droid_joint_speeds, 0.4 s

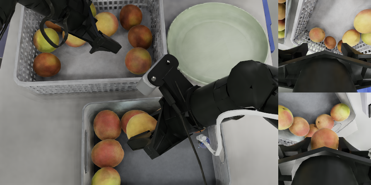R joints 31 92 -65 43 51 -43, 248 3 129, 4 65 -76, -80 47 36, 50. L joints -13 122 -111 -31 70 47, 456 90 118, 15 -52 -84, 81 55 -20, 81. Camera 3 1 726, 47 2 -88, 1 -100 -2

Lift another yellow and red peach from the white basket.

[0.14, 0.05, -0.07, -0.20, 0.15, 0.67, 0.46, -0.06, 0.24, -0.37, 0.35, 0.00, 0.35, 0.03]
